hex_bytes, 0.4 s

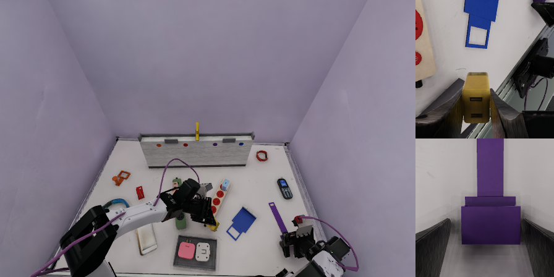R 384 859 215, -16 69 71, 98 2 20, 79. L 39 779 265, 77 64 4, 61 -71 -36, 26. Camera 880, 2 72 69, 100 -3 0

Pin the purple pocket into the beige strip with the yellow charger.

8078047FE800800800155800800800800800800FFF
